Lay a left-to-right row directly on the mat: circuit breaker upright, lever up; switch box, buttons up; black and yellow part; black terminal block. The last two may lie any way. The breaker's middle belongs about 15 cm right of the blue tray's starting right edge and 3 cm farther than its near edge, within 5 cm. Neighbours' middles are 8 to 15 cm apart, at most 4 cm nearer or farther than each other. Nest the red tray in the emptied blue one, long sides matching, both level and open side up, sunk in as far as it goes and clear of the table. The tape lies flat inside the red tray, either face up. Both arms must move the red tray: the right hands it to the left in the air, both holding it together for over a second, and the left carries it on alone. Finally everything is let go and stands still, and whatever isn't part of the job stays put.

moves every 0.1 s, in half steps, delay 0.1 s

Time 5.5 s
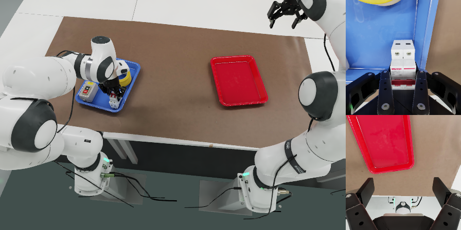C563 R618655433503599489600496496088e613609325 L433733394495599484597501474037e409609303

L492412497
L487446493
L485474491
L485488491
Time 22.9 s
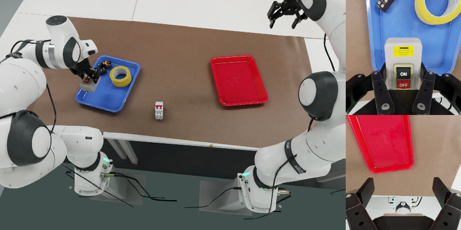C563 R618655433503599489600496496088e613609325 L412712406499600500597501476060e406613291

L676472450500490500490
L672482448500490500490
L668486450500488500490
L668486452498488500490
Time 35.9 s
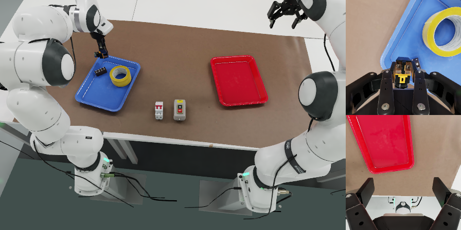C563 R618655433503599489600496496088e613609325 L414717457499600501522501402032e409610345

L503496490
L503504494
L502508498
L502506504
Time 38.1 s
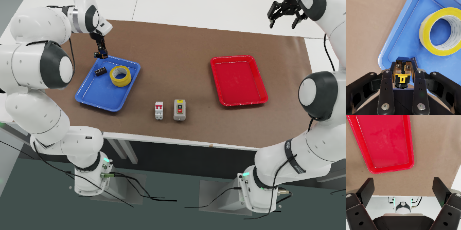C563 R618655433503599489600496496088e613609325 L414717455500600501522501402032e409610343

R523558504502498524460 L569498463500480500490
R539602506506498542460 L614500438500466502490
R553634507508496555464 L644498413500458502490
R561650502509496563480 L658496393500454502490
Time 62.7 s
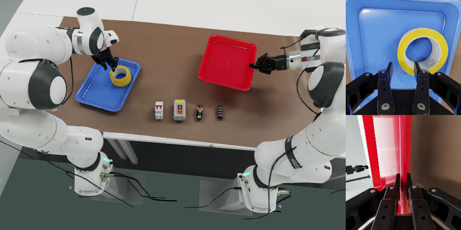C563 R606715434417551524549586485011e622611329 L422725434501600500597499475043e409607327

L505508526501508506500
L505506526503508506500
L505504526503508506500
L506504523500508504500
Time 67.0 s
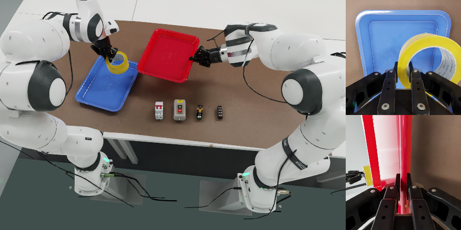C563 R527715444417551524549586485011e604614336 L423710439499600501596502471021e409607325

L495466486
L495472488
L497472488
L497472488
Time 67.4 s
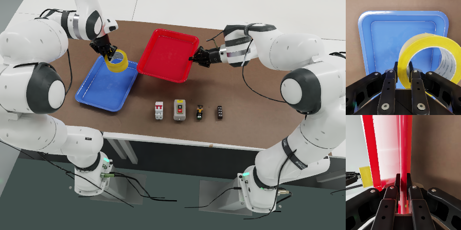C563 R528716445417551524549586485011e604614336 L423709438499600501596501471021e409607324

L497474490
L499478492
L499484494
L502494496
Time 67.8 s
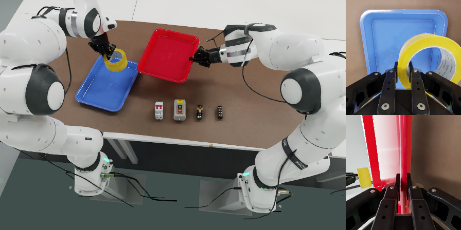C563 R528716445417551524549586486011e604614336 L422705437499600500596501471021e409607322

hold
L502506498
L502506500
L502506500
L502506500
L502506500
L502506500
L502506500
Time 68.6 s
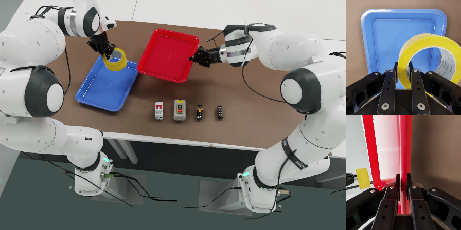C563 R528716445417551524549586486011e604614336 L422705437499600501596501471021e409607321

L504504502
L504502502
L504502504
L504502504
L527484509
L550464517
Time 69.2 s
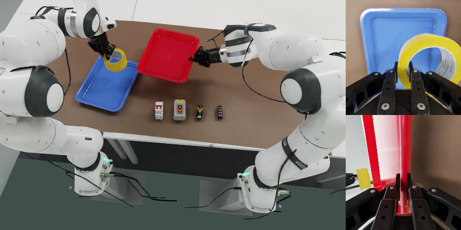C563 R528715445417551524549586486011e604614336 L422705437499600500596501471021e409607322

L598456530
L639454542
L670468551
L683482557496496502490
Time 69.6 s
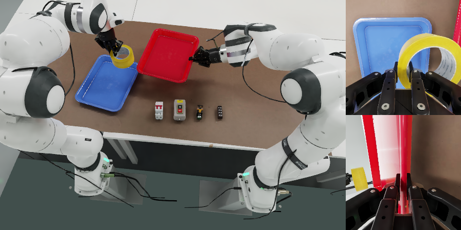C563 R528715445417551524549586486011e604614336 L435700439500600503595501469021e410607324

L684496563494496503490
L678504568494494503490
L666510569494494505490
L656512570497496506490
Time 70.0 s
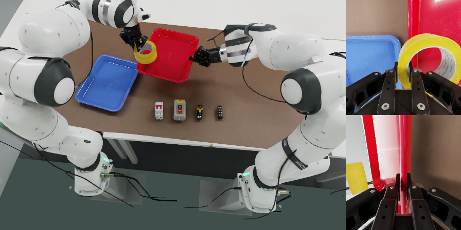C563 R528715445417551524549586486011e604614336 L464699445502600502595499469021e415609336

L631518565497496508490
L613522559499496508490
L579530548499496508490
L552536539501496508490
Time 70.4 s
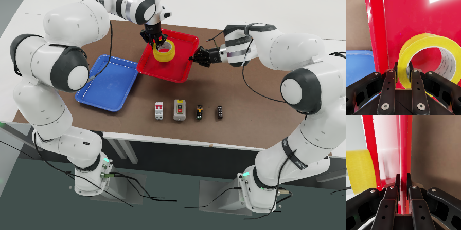C563 R528715445417551524549586486011e604614336 L485703451502600500595498469021e421614350

L525536530501494508490
L508534523503494508490
L502526522505496506490
L500522520507496505490
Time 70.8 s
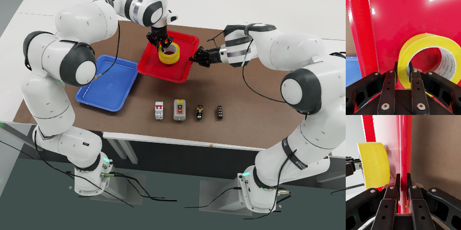C563 R528715444417551524549586486011e604614336 L490709453502600497595498470021e423617357

L498512518507496505490
L495508515507496507490
L495502513507496507490
L495502513507496507490
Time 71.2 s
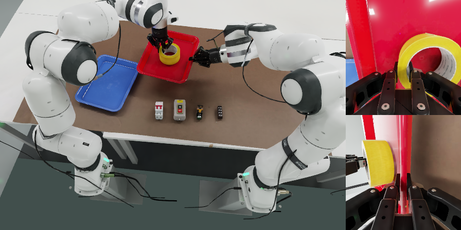C563 R528715444417551524549586486011e604614336 L491711454502600498595497470021e424618358

L495502513507496507490
L495502513505496508490
L499502508505498506490
L503500506
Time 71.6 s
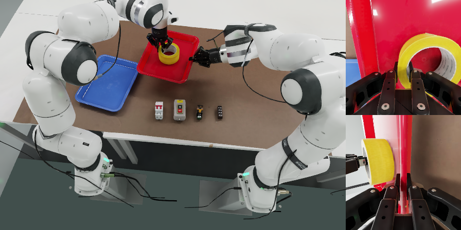C563 R528715444417551524549586486011e604614336 L490711455499600500596501471021e424618358

L503500506
L500500504
L500500504
L500500504
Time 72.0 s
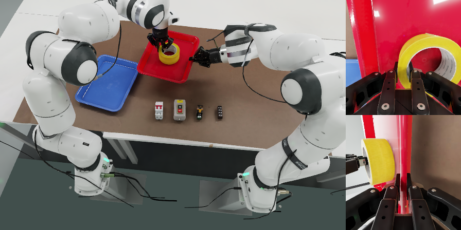C563 R528715444417551524549586486011e604614336 L490711455499600501596502471021e424618358

hold
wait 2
L500500502498500498523
L498500500498500500523
L498500498498500500523
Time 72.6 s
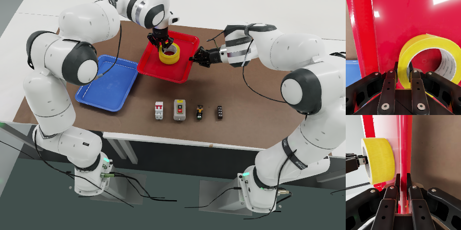C563 R528715444417551524549586486011e604614336 L490711456499600501596501471024e424618358

L498500496498500500516
L495502494
L495502494
L497502494
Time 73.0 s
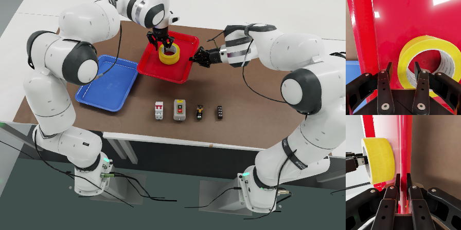C563 R528716444417551524549586486011e604614336 L490711456499600501596501471044e424618359

L498502496
hold
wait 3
L500472498
L500442498
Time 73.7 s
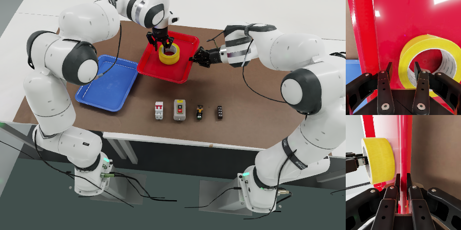C563 R528716444417551524549586486011e604614336 L490711456498600500596502471044e424618359

L467426509493500473511
L432418519486500447511
L388446528480500424511
L358476531477500414500
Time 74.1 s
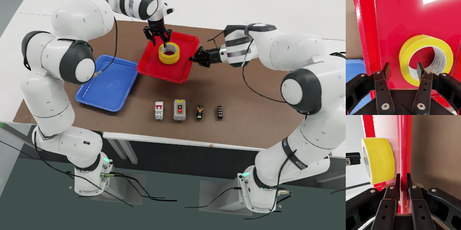C563 R528715444417551524549586486011e604614336 L485701459519598492594479472055e419617358

L356510525477498410500
L372528521476498408500
L423552512479498412500
L469572511481498417500
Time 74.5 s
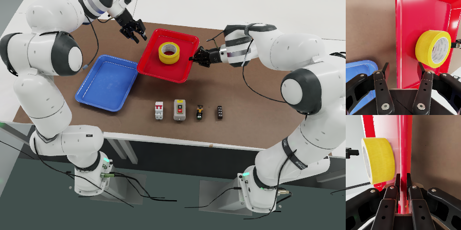C563 R528715444417551524549586486011e604614336 L462702463562576480573435479055e408618363

L522576502486498439500
L554566494492498459500
L573540488496500478500
L577514484501498490500
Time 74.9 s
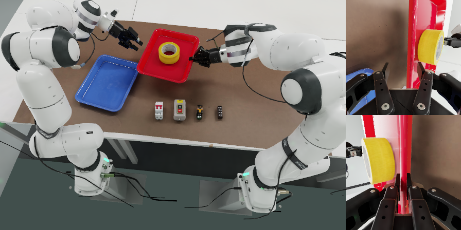C563 R528715444417551524549586486011e604614336 L463713463579556475554417484055e403624371

L565498485504496498500
L555496488506494499500
L533498489504494502500
L515500490502492502500
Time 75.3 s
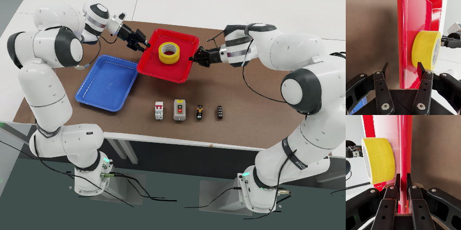C563 R528715444417551524549586486011e604614336 L474714461580553473550415483055e405626373

L503498494502492502500
L500498496502492502500
L500498496502492502500
L500498496502492502500
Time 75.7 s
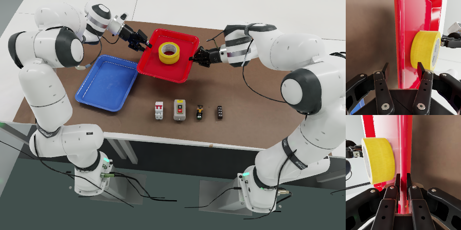C563 R528715444417551524549586486011e604614336 L475714461580553473550415483055e405625373

L499498494502492502500
L497498492
L497498494
hold
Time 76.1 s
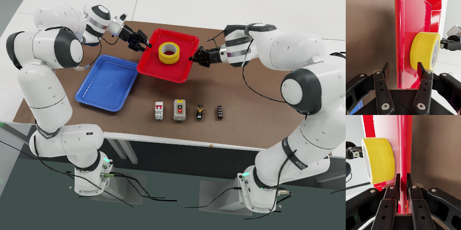C563 R528715444417551524549586486011e604614336 L474714461581554476551416484055e406624371

hold
L502504502
L502504504
L500504504
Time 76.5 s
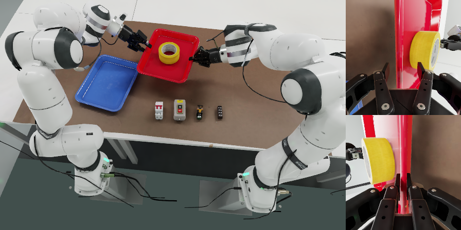C563 R528715444417551524549586486011e604614336 L474714460580555477552416484055e406623370

L500504504
L500504504
L502502504
L502502504
L502502504500500498460
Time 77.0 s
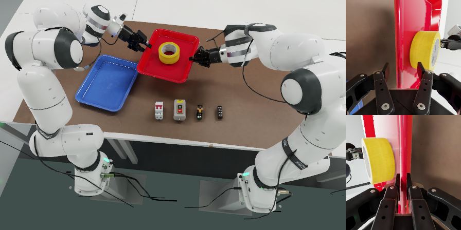C563 R528715444417551524549586486011e604614336 L474714460580555477552416484055e406623370

L502504504500500498460
L500502504500500500460
L500502504500500500461
L500500504500500500476
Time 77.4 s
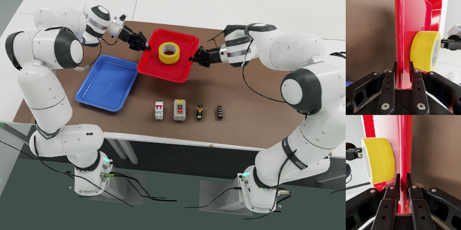C563 R528715444417551524549586486011e604614336 L474714460581554477552416484014e406623370

L502496502500502500486
L502494502500502500489
L502494502500502500489
L502494502500502500489
L502496502
L502496502
L502496500
R498504498 L502496500
R498504496
R498504496
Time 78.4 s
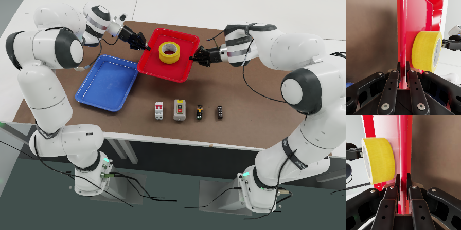C563 R528715445417551524549586486012e604614336 L474714461581554477552416484012e406623370

R498504496
R498504496
R498504496
R498504496
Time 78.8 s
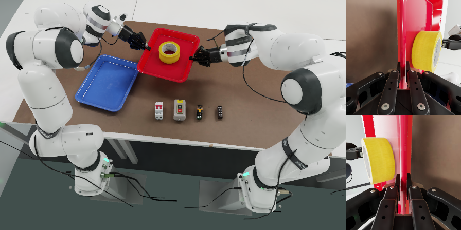C563 R528715445417551524549586486011e604614336 L474714461580555476552416483012e406624371

R498504496
R498504496
R498504496
R498504496
R498504496
R498504498
R498504498
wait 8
R500502500500500500518
R500502500500500500518
R500502500500500500518
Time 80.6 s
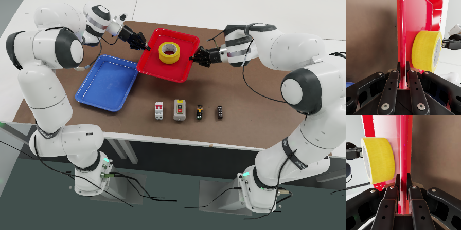C563 R527715444417551524548586486015e604614336 L474714460580554476552416484012e406624371

R504502504500500498510
R513502509 L491502507
R513500511 L489502507
R513500511 L489502507
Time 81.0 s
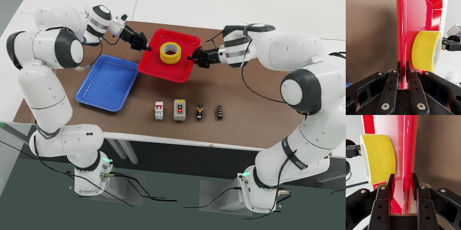C563 R526715443417551523549586486029e604614336 L476714459580554475552416484012e406624371

R513500511 L491502507
R513500511 L491502507
R513500511 L494502505
R509500509 L496502504
R528486499
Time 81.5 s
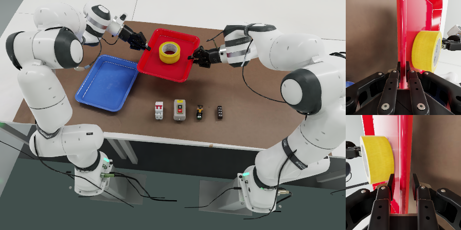C563 R527715444417551524549586486029e604614336 L474714460580554475552416485012e406624371

R545474489
R570450479
R587426467
R602398455 L473500491
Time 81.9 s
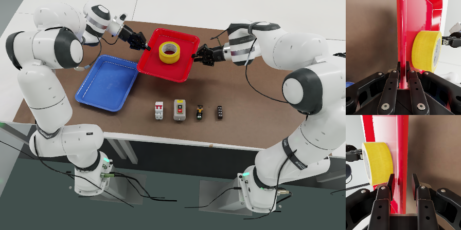C563 R533713446418551525549586486029e606613334 L474714460580554476552416484012e406624371

R609380444 L446500481
R608372441498498500540 L406500466
R604374439498498500540 L376498447
R585398443498500500540 L354496431
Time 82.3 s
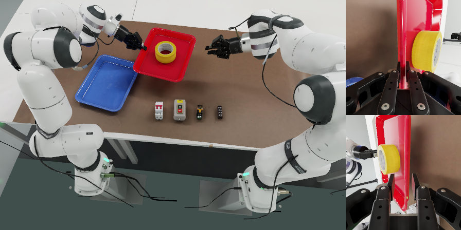C563 R552694444417551524549586486042e610609322 L464715461581553477551416483012e403623370

R567420449498500500540 L345494422
R538458456498498500532 L344496414496504504490
R514482462498496498520 L348498411497506506490
R501498468498496498507 L352500413497506506490
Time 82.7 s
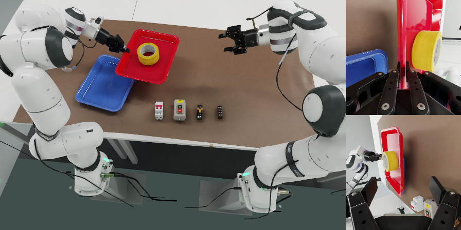C563 R561684442417550526548586486083e611607314 L444714455583552479550415484012e398621366

R497504470 L356500414497506506490
R497502472 L356500414494506505490
R495500472 L356500414494506505490
R498498476 L356504414494506505490
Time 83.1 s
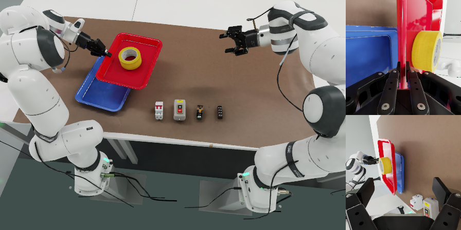C563 R561684440417551524549586486087e611607313 L421714447582553479550415483012e393619362

R498494480 L357506416494506505490
R499494486 L372522425494506505490
R499496494 L389538435494506505490
L425552452492508503490
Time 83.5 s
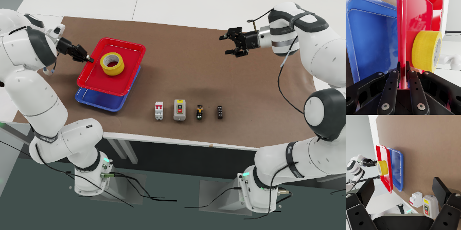C563 R560684437417551524549586486087e611606311 L397716438582554481551416483012e388620361

L456562462492510503490
R498504504 L481550472490510501490
R498504504 L492536479490510503490
R498502504 L492520483492508505490
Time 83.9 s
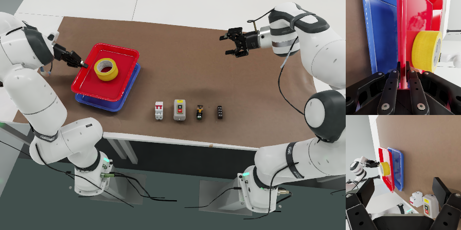C563 R560684437417551524549586486087e611606310 L393722435583553480550415483012e385621362

R499502506 L492510485494508505490
R499502506 L492508483494508505490
R499502506 L492508483494508505490
R499502506 L494506484494508505490
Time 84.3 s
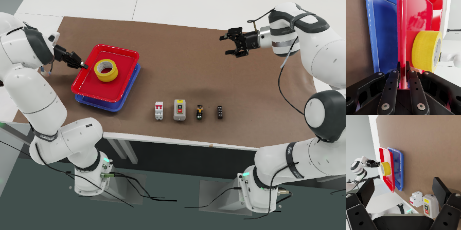C563 R560684437417551524549586486087e611606310 L392723434582554479551416483012e385622363

R499502506 L499504490494506503490
R501502506 L501502494
R501502506
R501502506
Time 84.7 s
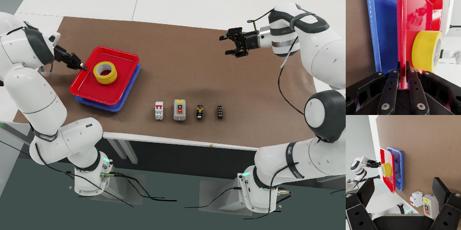C563 R560684437417551524549586486087e611606310 L391724433580554476552416483012e385622363

R501502506
R501500506
R501500506
R500498504
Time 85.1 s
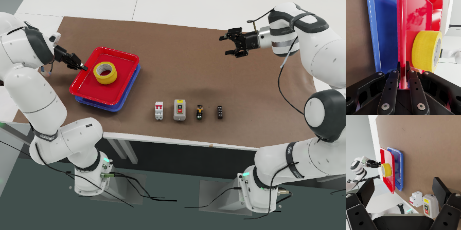C563 R560684437417551523549586486087e611606311 L391724433580554475551416484012e384622364

hold
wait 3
L502518496502500496490
L505538493501500494490
L505550493503498494490
